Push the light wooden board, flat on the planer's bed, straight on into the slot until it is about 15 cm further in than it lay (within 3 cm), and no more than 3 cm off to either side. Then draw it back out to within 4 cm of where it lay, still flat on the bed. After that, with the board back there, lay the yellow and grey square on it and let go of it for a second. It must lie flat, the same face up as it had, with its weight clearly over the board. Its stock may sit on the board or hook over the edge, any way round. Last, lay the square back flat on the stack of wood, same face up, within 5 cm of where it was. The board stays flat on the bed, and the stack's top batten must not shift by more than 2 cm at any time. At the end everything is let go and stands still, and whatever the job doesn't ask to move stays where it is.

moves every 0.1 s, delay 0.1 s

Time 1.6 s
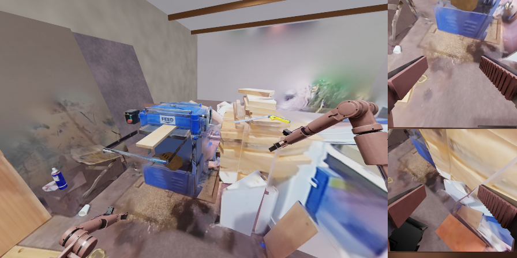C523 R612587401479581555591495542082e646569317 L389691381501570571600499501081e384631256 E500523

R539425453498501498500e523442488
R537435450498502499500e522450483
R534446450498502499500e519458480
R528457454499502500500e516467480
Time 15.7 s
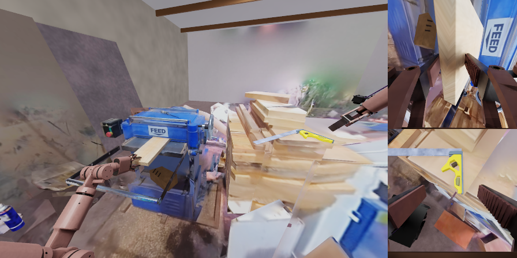C523 R634550368483584551592495538082e660539306 L410631429520546586510411545039e403618297 E500523

L502499511
L502499508
L502499507
L502499507
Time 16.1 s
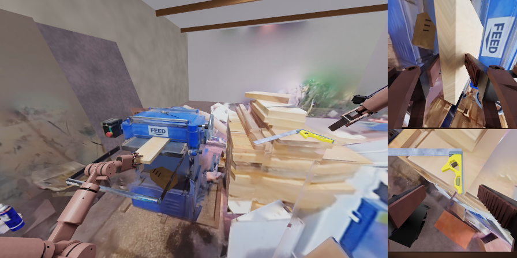C523 R634550368483584551592495538082e660539306 L411631433520546586510411545039e402615300 E500523

L502499507
L502499507
L501499506
L501499506
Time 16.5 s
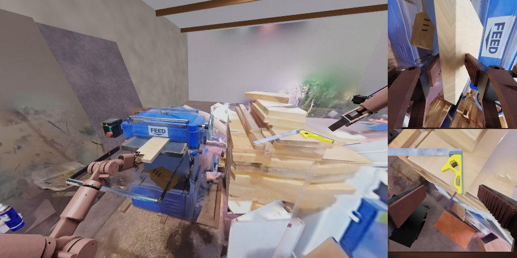C523 R634550368483584551592495538082e660539306 L411631436520546586510411545039e402614302 E500523

L501499505
L501499504
L501500503
L501499503
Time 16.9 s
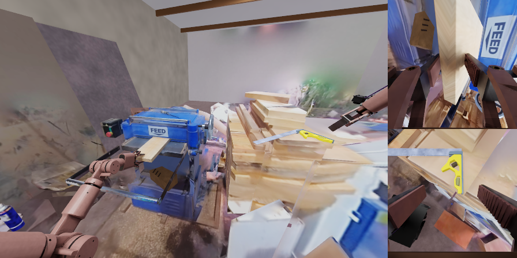C523 R634550368483584551592495538082e660539306 L412631438520546586510411545039e402613303 E500523

L501499504
L501499504
L501500503
L500500502
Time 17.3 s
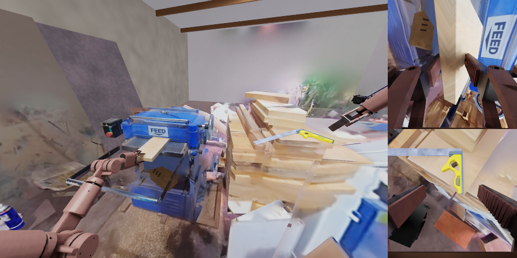C523 R634550368483584551592495538082e660539306 L412631439520546586510411545039e402612305 E500523

L500499502
L501499503
L501500503
L501499503
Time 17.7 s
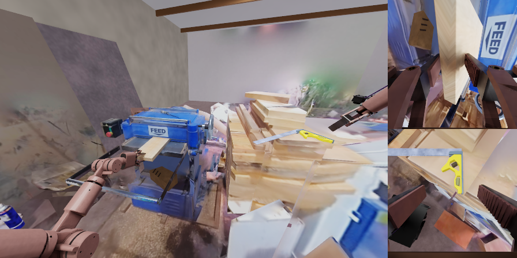C523 R634550368483584551592495538082e660539306 L412631440520546586510411545039e402611305 E500523

L501499502
L500499502
L500500503
L501500503
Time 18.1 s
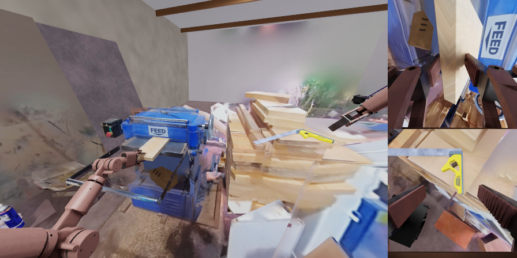C523 R634550368483584551592495538082e660539306 L413631441520546586510411545039e402611306 E500523

hold
hold
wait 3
L500503500
L500506500
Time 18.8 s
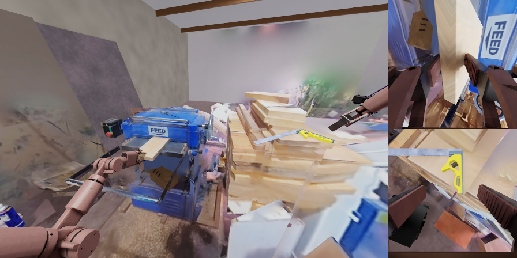C523 R634550368483584551592495538082e660539306 L413631442520546586510411545039e402610306 E500523

L499504494
L497502488
L496501486
L497501486
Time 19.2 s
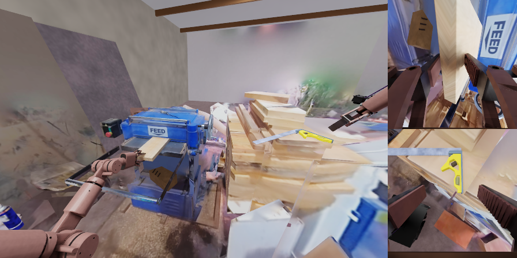C523 R634550368483584551592495538082e659539306 L412631438521545587509411544038e402613303 E500523

L497501486
L496501486
L496502487
L497502487
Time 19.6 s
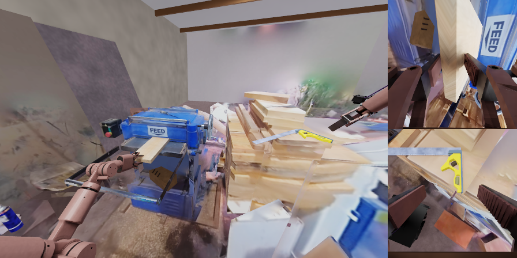C523 R634550368483584551592495538082e660539306 L411631433521545587509411544037e402616299 E500523

L497501486
L496501486
L496501487
L497501487
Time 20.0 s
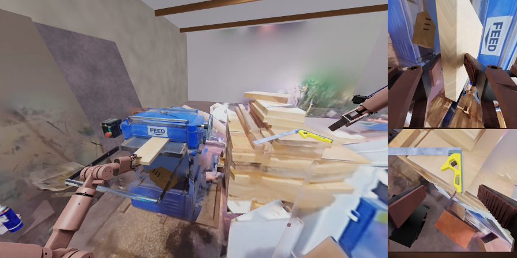C523 R634550368483584551592495538082e660539306 L410631428521545587509411544037e403618296 E500523

L497501486
L496501485
L497501486
L497501487
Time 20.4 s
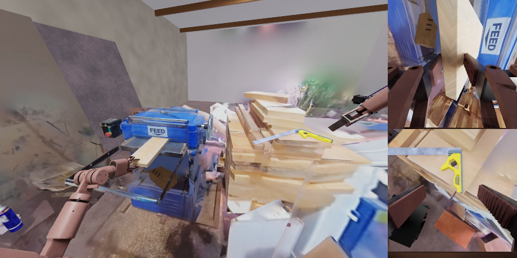C523 R634550368483584551592495538082e660539306 L409631422521545587509411544035e403621291 E500523

L497501486
L496501486
L496501487
L496501487
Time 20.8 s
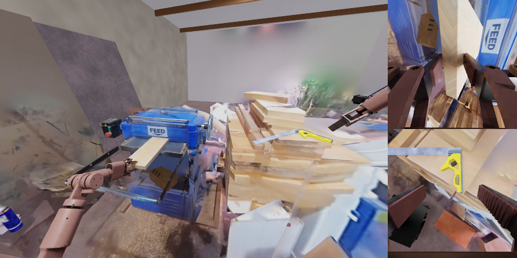C523 R634550368483584551592495538082e660539306 L407631416521545587509411544034e403623287 E500523

L497501486
L497501486
L497502486
L496501486
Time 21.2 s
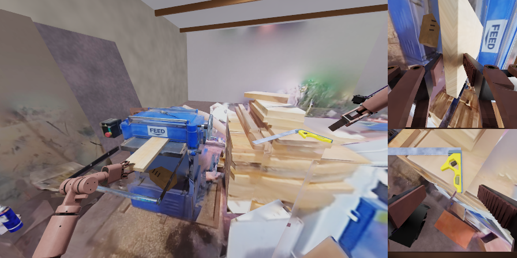C523 R634550368483584551592495538082e660539306 L406630411521545587509411544033e403625283 E500523

L496501486
L497501488
L499501494500500501540
L499501498500500501540
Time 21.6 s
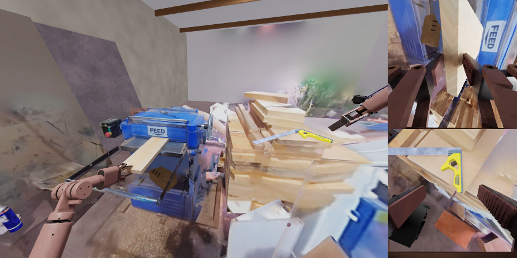C523 R634550368483584551592495538082e660539306 L405630406521545587509411544033e403626280 E500523

L499501499500500500540
L500501500500500500528
L500501500500500501513
L500501499500500501506
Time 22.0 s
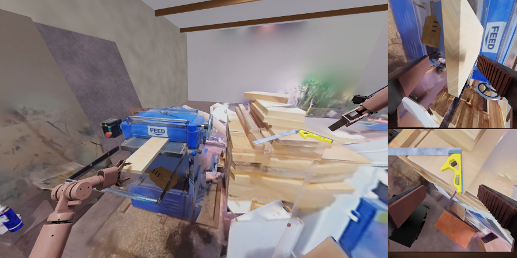C523 R634550368483584551592495538082e660539306 L404631406520545587509411544079e403626279 E500523

hold
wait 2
L499494498
L499489495
L499492497
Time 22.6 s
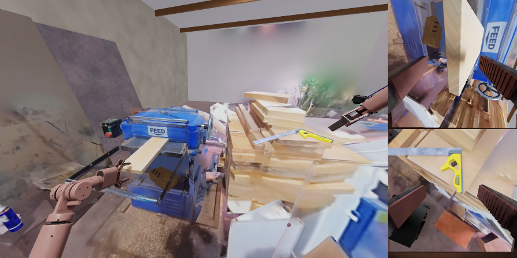C523 R634550368483584551592495538082e660539306 L404630405520546587510411545080e404626279 E500523

L499492498
L499488497
L500486496
L500491498
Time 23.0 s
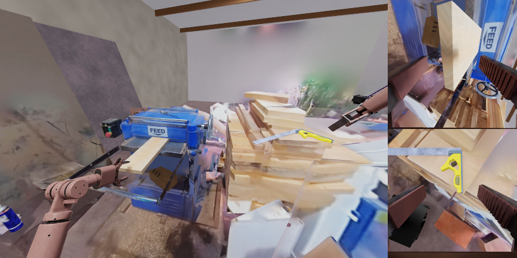C523 R634550368483584551592495538082e660539306 L404626403520546586510411545080e404626281 E500523

L499491499
L499488498
L500486497
L500486497
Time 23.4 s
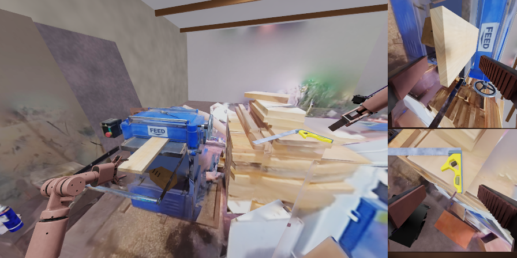C523 R634550368483584551592495538082e660539306 L404621402520546586510411545080e404625283 E500523

L500490499
L499490499
L499487498
L499485498
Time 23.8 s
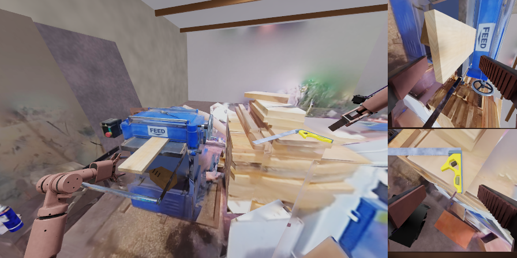C523 R634550368483584551592495538082e660539306 L403617401520546586510411545080e403624285 E500523

L500485498
L500490499
L500490499
L499488497
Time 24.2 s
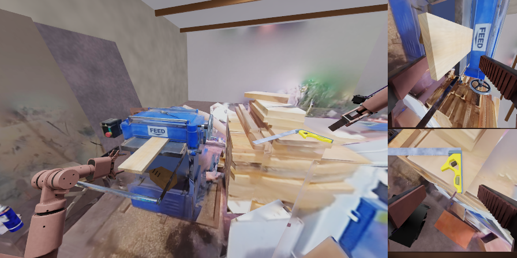C523 R634550368483584551592495538082e660539306 L403612400520546586510411545080e403622289 E500523

L500490498
L500496500
hold
hold
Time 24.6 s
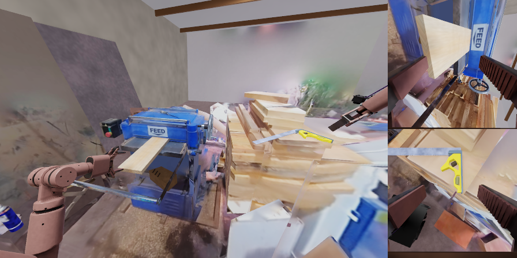C523 R634550368483584551592495538082e660539306 L403609400520546587510411545080e403622291 E500523

hold
R502507510e501504500
R505519527e503512501
R507523529501500500500e503514501
R504513514e502509500
R501504502
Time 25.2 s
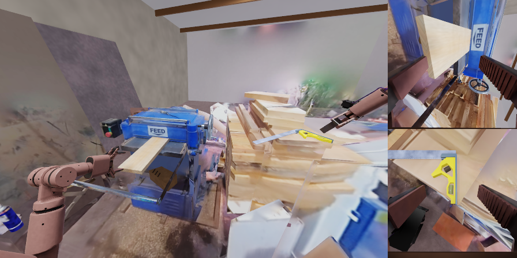C523 R636556376483584552592495538082e660542306 L403609400520546587510411545080e403622291 E500523

hold
hold
hold
hold
R500506500500501499468
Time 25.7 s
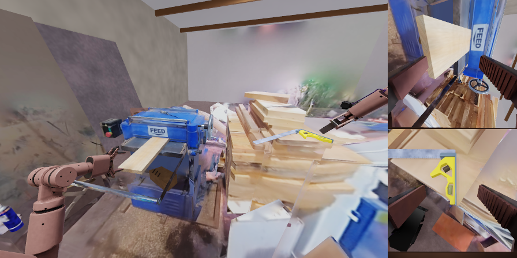C523 R636557377483584552592495539082e661543306 L403609400520546587510411545080e403622291 E500523

R500512501500501499468
R500510500499500500477
R501510500499500500495
R500512500
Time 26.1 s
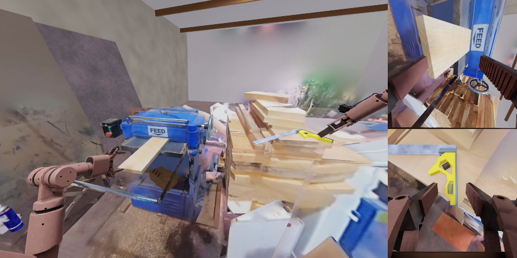C523 R636561377484584552592495538049e662545305 L403609400520546587510411545080e403622291 E500523

R501511500
R501508500
R500504500500500500460
R501502500500500500460
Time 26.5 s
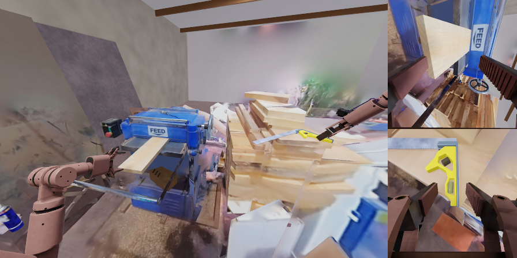C523 R635564377484584552592495538044e664547303 L403609400520546587510411545080e403622291 E500523

R500500500500500500462
R500500500500500500476
R500500500500501500476
R500500499500500500476
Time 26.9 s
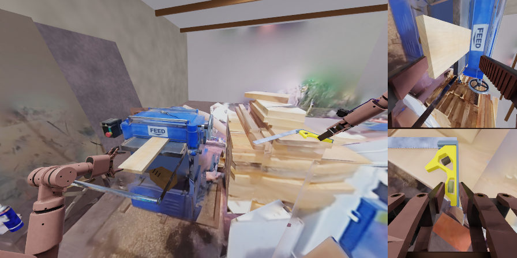C523 R636564377484584552592495538025e664547303 L403609400520546587510411545080e403622291 E500523

R500494499
R500489498
R498487495
R497486494
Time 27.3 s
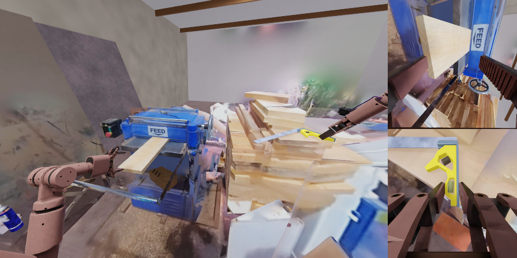C523 R636561375484584551592494538025e663545304 L403609400520546587510411545080e403622291 E500523

R498487493
R498490496
R498491495
R498489493
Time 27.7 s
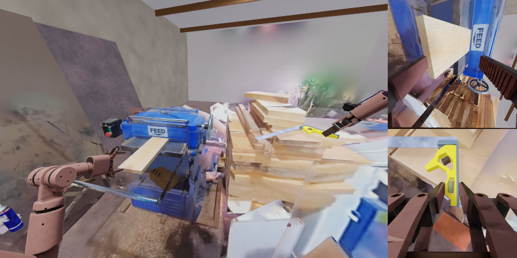C523 R635557373484584551592494538025e662543304 L403609400520546587510411545080e403622291 E500523

R498488493
R498488493e500489496
R498488493e501489495
R499487492
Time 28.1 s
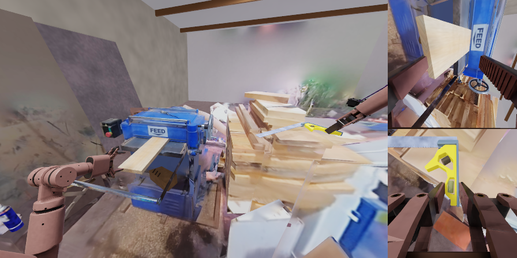C523 R634553370484584551592495538025e661540304 L403609400520546587510411545080e403622291 E500523

R498489493
R498494497
hold
hold
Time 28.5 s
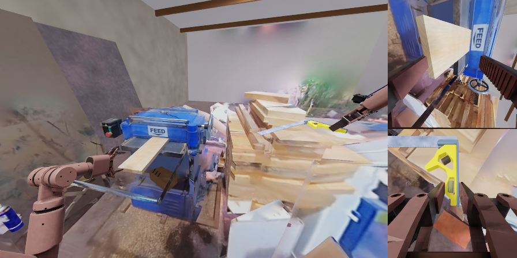C523 R634550368484584551592494538025e660537304 L403609400520546587510411545080e402622291 E500523

hold
B502506502
B503511505
B504516506
B505519508
B506519509
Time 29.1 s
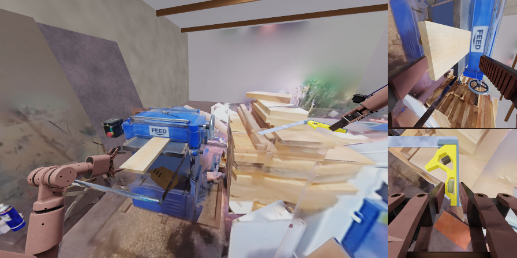C523 R634550368484584551592494538025e660537304 L403609400520546587510411545080e403622291 E500523

B506519509
B506519509
B505519508
B505519508
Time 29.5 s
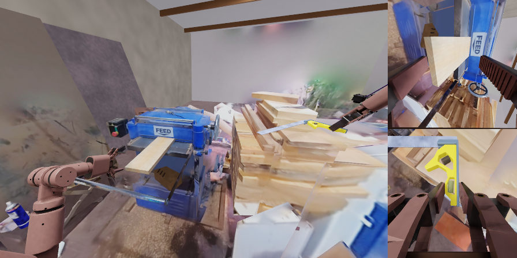C523 R634550368484584551592494538025e660537304 L403609400520546587510411545080e403622291 E500523

B505519509
B505519509
B506518509
B506518509
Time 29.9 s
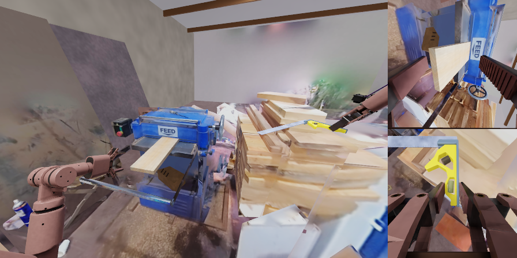C523 R634550368484584551592494538025e660537304 L403609400520546587510411545080e403622291 E500523

B506518509
B505519509
B505519509
B505519508
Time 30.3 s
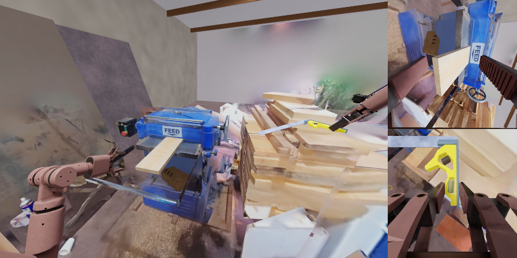C523 R634550368484584551592494538025e660537304 L403609400520546587510411545080e403622291 E500523

B506519508
B506519509
B506519509
B505519509
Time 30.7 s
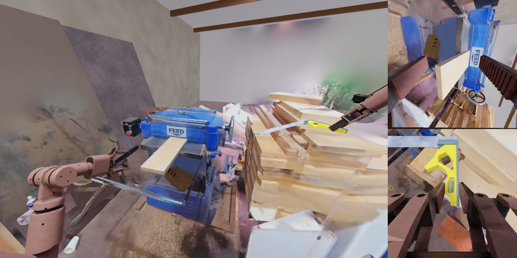C523 R634550368484584551592494538025e660537304 L403609400520546587510411545080e403622291 E500523

B505519509
B505518508
B506518508
B506518509
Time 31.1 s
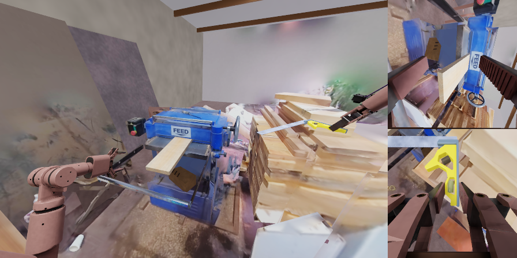C523 R634550368484584551592494538025e660537304 L403609400520546587510411545080e403622291 E500523

B506519509
B505519509
B505519509
B505519509
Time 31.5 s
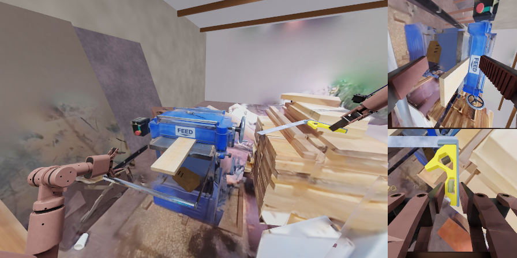C523 R634550368484584551592494538025e660537304 L403609400520546587510411545080e403622291 E500523

B506519509
B506519509
B506519509
B506519509
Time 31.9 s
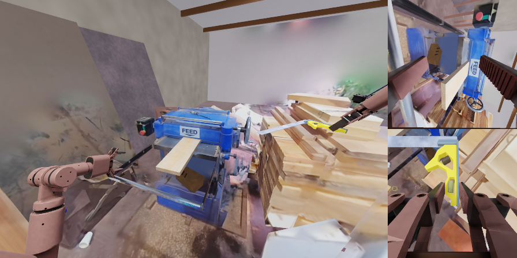C523 R634550368484584551592494538025e660537304 L403609400520546587510411545080e403622291 E500523

B505518508
B505518509
B505518509
B506519509
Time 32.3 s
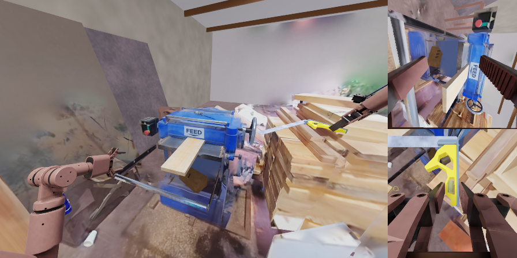C523 R634550368484584551592494538025e660537304 L403609400520546587510411545080e403622291 E500523

B506519509
B506519508
B506519508
B506519509
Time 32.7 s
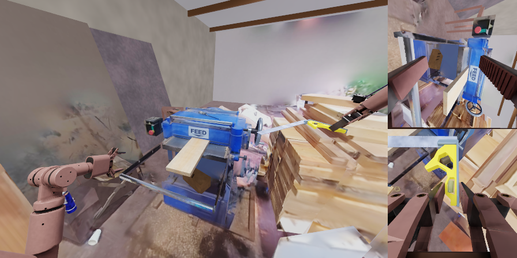C523 R634550368484584551592494538025e660537304 L403609400520546587510411545080e403622291 E500523

B505519509
B505519509
B505518509
B506518509
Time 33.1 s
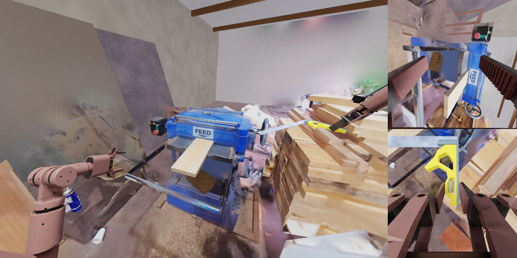C523 R634550368484584551592494538025e660537304 L403609400520546587510411545080e403622291 E500523

B506518509
B506519509
B506519508
B506519508
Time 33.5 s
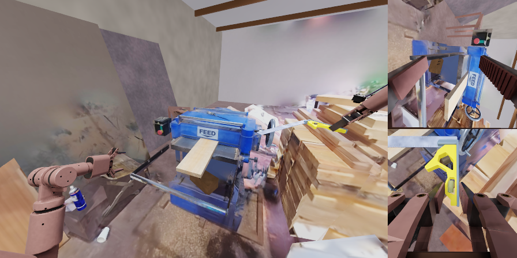C523 R634550368484584551592494538025e660537304 L403609400520546587510411545080e403622291 E500523

B505519509
B505518509
B505518509
B506518509
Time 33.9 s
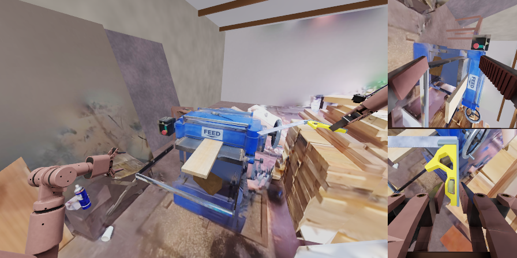C523 R634550368484584551592494538025e660537304 L403609400520546587510411545080e403622291 E500523

B506519509
B506519508
B506519508
B506519509
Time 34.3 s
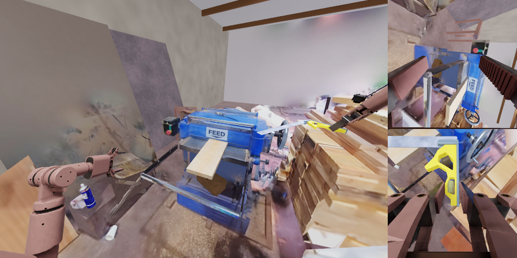C523 R634550368484584551592494538025e660537304 L403609400520546587510411545080e403622291 E500523

B506519509
B505519509
B504514506
B503509504
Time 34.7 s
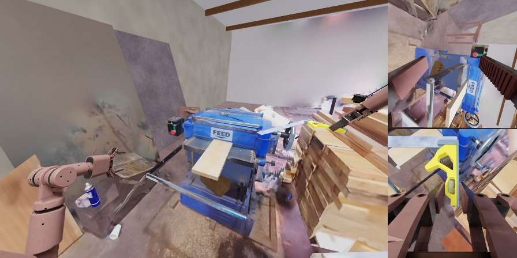C523 R634550368484584551592494538025e661537304 L403609400520546587510411545080e403622291 E500523

hold
hold
hold
hold
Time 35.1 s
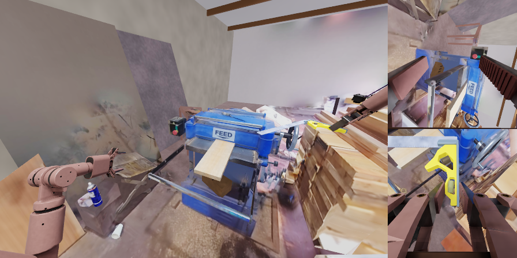C523 R634550368484584551592494538025e660538305 L403609400520546587510411545080e403622291 E500523

hold
R497502505e498501503
R488508519500500501490e492505510
R475516536500499503490e484511520
R462526549500497504490e475517528
R451537558499497503490e468523532
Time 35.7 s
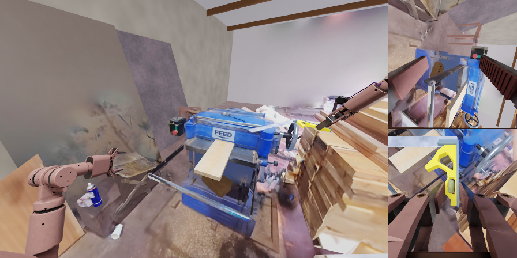C523 R624555382480583552592497539025e653542312 L403609400520546587510411545080e403622291 E500523

R441548561498497503490e460527533
R433558559499496502490e455532531
R427567554499496501490e451535527
R423573545498495499490e448535522
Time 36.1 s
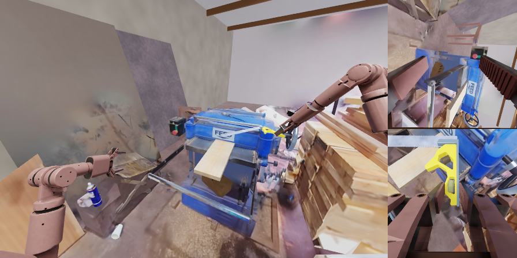C523 R602575405477583551591500542025e638552323 L403609400520546587510411545080e403622291 E500523

R423574533499494498490e447534516
R426571522500494497490e450533509
R432564512500494497490e454529505
R441554504500494498490e461523501
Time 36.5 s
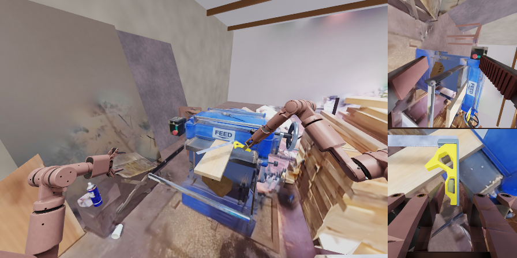C523 R571605419476584549587497549025e618566329 L403609400520546587510411545080e403622291 E500523

R455539501500495498490e471516499
R474523499500497498490e482508499
R490508499e493504499
R498501500
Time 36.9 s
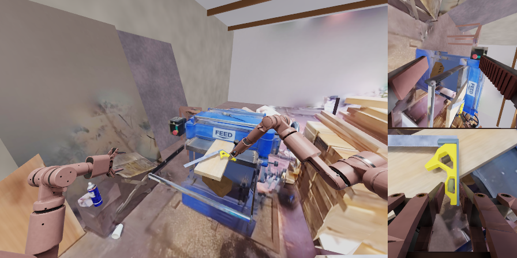C523 R555619420475584548584494554025e607573329 L403609400520546587510411545080e403622291 E500523

hold
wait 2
R500502500
R500504499
R500505499
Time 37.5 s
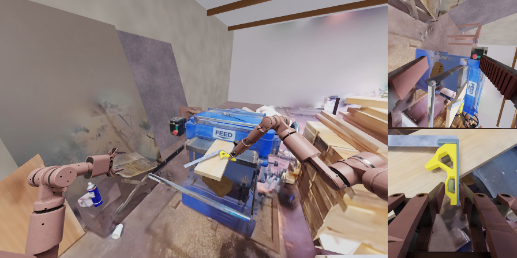C523 R556620419475584548584494554025e607573329 L403609400520546587510411545080e403622291 E500523

R500504500
R500504500
R500503500
R500503500
